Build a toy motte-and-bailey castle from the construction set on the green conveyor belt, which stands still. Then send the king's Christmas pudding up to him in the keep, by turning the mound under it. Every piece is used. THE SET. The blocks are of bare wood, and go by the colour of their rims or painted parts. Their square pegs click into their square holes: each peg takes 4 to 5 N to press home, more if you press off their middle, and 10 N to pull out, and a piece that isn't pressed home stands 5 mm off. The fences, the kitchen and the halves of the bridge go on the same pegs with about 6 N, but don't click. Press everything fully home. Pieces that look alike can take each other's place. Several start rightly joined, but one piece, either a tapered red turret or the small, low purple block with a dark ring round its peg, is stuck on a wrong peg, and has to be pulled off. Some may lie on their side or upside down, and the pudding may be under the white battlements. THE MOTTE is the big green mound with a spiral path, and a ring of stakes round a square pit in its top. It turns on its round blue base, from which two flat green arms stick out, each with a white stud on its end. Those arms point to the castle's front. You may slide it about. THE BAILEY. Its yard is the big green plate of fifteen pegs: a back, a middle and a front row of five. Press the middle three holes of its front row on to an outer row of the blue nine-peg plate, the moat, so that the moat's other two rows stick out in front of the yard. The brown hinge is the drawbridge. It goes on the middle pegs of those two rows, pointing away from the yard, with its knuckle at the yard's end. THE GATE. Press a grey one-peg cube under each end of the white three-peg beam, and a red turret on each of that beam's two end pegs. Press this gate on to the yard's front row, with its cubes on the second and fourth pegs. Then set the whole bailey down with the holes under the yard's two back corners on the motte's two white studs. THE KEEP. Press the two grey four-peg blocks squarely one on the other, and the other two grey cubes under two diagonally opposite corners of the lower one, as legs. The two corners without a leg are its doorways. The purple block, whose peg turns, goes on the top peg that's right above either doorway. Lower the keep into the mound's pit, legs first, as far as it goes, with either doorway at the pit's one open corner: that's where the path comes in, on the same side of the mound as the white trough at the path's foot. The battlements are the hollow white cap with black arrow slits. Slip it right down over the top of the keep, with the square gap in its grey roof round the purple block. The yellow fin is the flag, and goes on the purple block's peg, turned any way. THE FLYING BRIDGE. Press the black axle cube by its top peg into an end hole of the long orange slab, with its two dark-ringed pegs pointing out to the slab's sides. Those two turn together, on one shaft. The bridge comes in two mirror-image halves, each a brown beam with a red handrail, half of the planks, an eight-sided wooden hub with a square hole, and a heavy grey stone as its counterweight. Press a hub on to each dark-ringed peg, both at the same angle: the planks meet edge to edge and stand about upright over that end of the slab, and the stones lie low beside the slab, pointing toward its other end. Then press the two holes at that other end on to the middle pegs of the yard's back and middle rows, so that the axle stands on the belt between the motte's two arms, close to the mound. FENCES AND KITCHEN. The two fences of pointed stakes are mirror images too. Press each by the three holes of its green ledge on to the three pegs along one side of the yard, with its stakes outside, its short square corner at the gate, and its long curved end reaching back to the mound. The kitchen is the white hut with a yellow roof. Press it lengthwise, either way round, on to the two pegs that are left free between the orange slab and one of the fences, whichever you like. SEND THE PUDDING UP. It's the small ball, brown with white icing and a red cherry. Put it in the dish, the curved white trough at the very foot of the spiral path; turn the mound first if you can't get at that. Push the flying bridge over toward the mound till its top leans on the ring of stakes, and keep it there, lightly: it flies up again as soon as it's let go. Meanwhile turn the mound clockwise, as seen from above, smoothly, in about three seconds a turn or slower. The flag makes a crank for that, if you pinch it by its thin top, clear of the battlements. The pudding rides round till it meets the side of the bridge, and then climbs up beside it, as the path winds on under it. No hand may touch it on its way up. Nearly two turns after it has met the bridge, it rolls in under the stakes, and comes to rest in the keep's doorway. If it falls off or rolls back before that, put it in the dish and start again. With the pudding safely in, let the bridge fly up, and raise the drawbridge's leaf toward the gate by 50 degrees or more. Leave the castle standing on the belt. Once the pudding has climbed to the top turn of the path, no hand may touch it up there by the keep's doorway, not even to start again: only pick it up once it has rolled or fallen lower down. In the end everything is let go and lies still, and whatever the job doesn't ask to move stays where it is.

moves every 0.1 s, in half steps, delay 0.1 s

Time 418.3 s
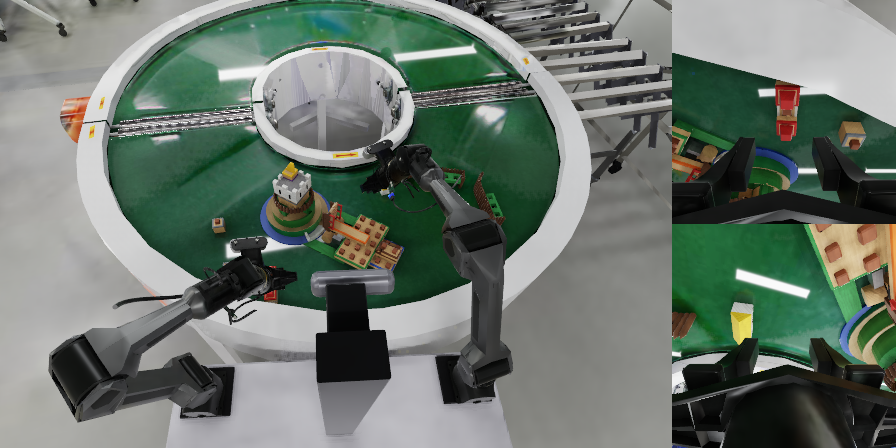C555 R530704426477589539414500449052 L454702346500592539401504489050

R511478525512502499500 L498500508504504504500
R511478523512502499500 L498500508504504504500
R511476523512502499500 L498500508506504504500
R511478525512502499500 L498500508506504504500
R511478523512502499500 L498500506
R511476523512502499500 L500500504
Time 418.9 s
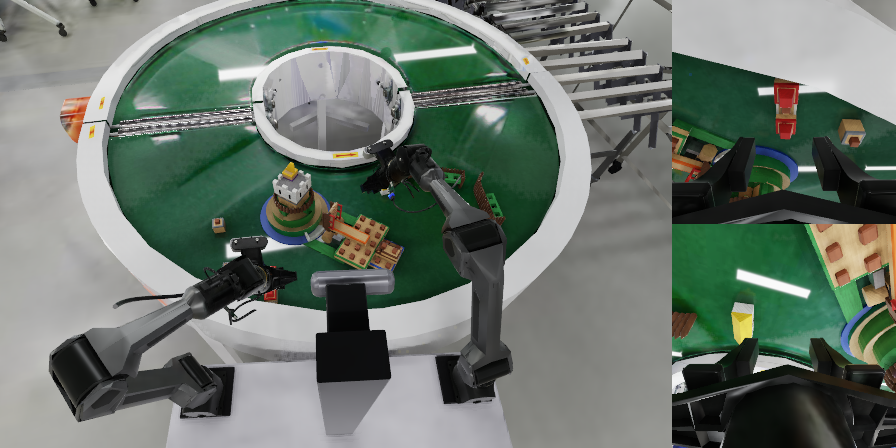C555 R530704426477589539414500449052 L454702347499591540401504490050

R511478523512502499500
R511478523512502499500
R511478523512502499500
R511478523510502499500
R511478523510502499500
R509480521510502501500
R509484517508502500500
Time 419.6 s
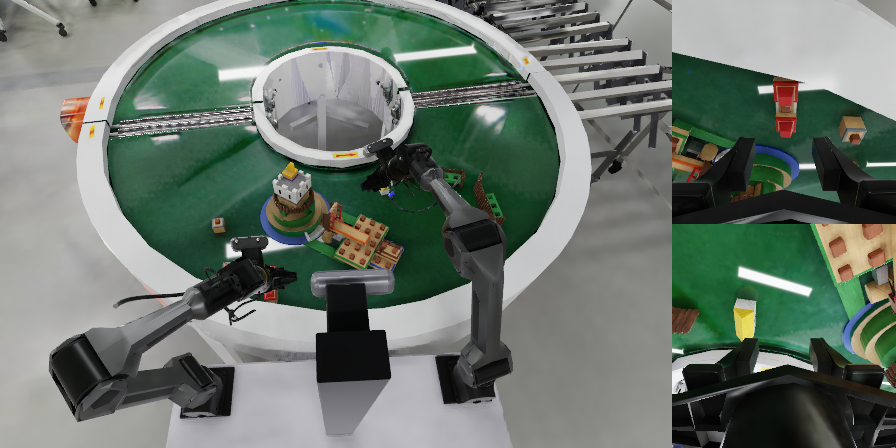C555 R530703427477589540414501449052 L454702347499591541400503491050

R509486515508502500500
R509486515508500500500
R507486514506500498500
R507486512506500498500
R507486512506500498500
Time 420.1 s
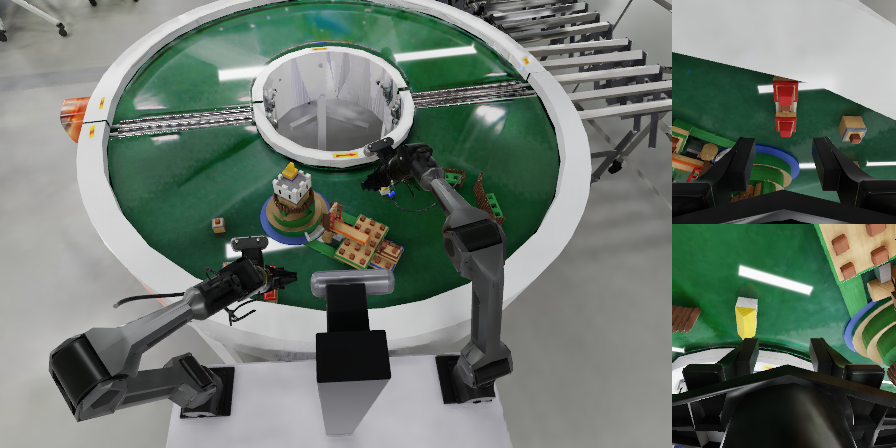C555 R530702427477588541414502449052 L454702347499591542400503491050

R507488510
R507488510
R507488510
R507488510
R507488510
R507488510
R507488510
R505488510
R505488510
R505488510
R513474519512500499500
R520460527518498497500
R517464525516498497500
R511468519514500499500
R498486502504500500500
R488504491496502504500
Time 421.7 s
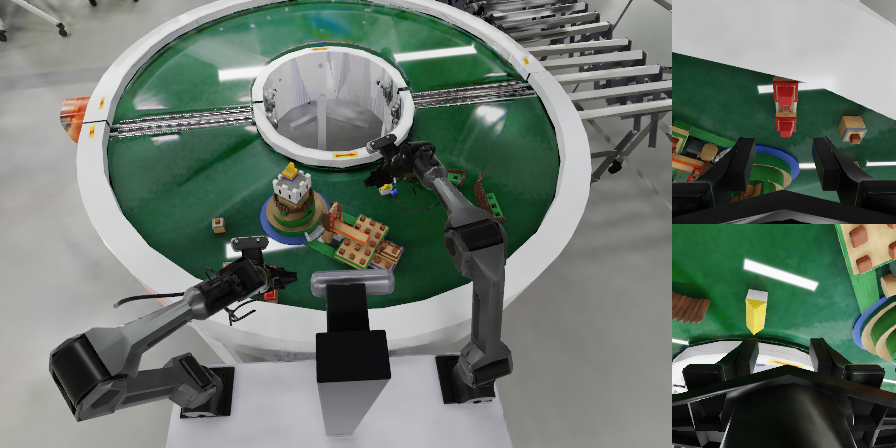C555 R533701430479587545414505449052 L454702347499591542400503491050

R490504491
R490502491
R494502492
R494502494
R494502494
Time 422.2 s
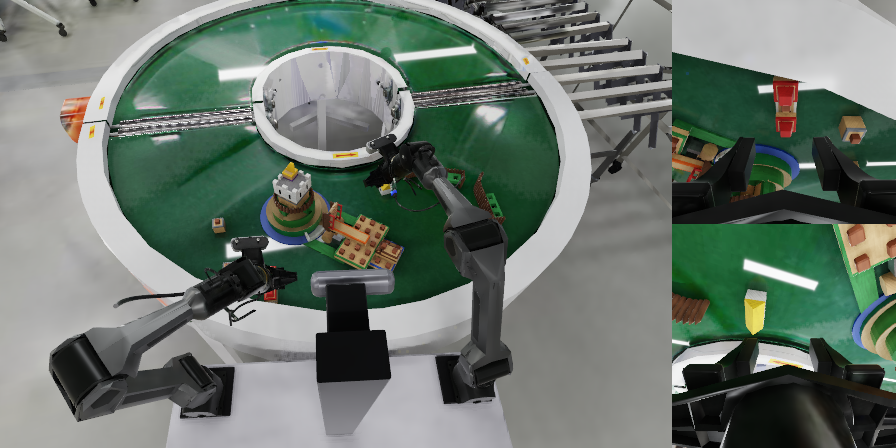C555 R532701429479587545414505450052 L454702347499591542400503491050

R494500494
R494500494
R494500494
R494500494
R494500494
R496500496
R498498498
R498496498
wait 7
R517508523502508502500
R533520546502518504500
R544526563504524504500
R543526557504520504500
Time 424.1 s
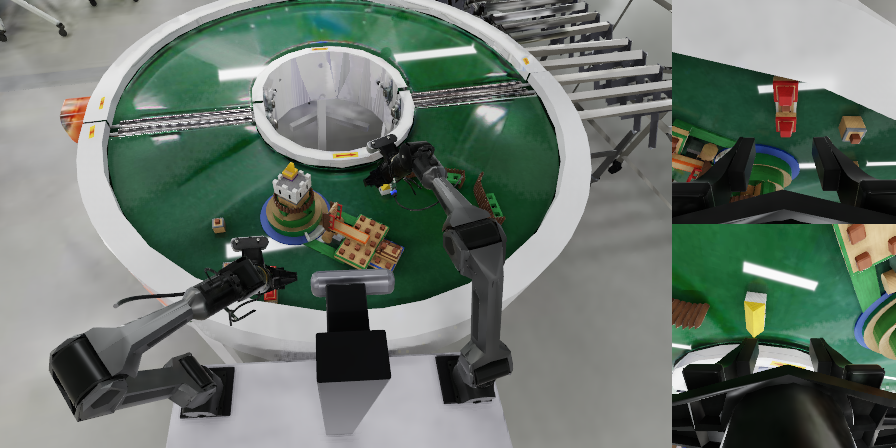C555 R533703431479587544412502453052 L454702347499591542400503491050

R529528550504514502500
R519526545506508500500
R512524543508506500500
R512522539508506498500
R512516535508506498500
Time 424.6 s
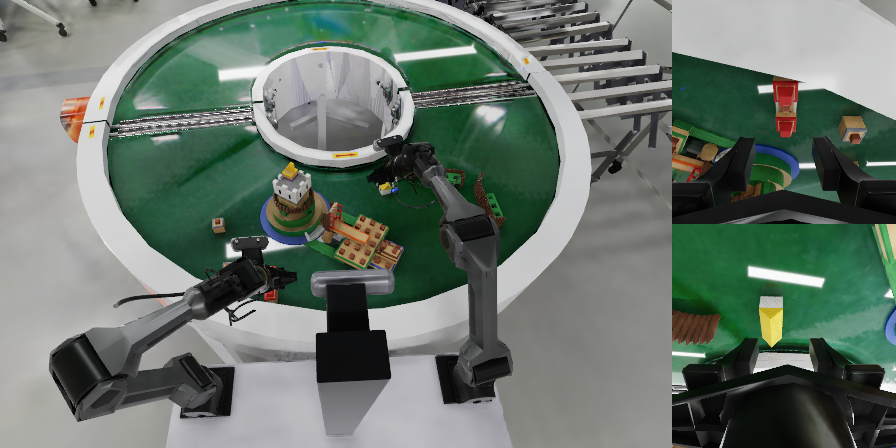C555 R537710438481587545408500461052 L454702347499591542400503491050

R514510533508504498500
R514508531508504498500
R514506529508504498500
R512506529506504498500
R512506529506502498500
